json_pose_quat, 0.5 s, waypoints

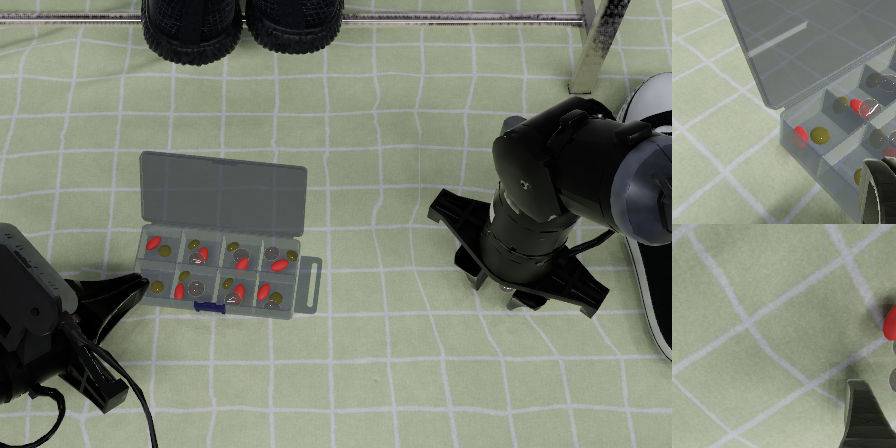R 281 -157 15, -1 -1 -100, -58 -81 2, 26. L 270 144 31, 61 -65 -45, -72 -69 1, 0. Camera 12 -1 714, 42 -3 -91, -1 -100 2
{"right": {"position": [0.281, -0.157, 0.015], "rotation": [0.007, 0.952, -0.307, -0.003], "gripper": 0.026}, "left": {"position": [0.270, 0.144, 0.031], "rotation": [0.208, 0.785, -0.333, 0.479], "gripper": 0.000}}

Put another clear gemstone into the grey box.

{"right": {"position": [0.278, -0.161, 0.009], "rotation": [0.011, 0.951, -0.310, -0.007], "gripper": 0.023}, "left": {"position": [0.272, 0.146, 0.024], "rotation": [0.203, 0.791, -0.330, 0.473]}}
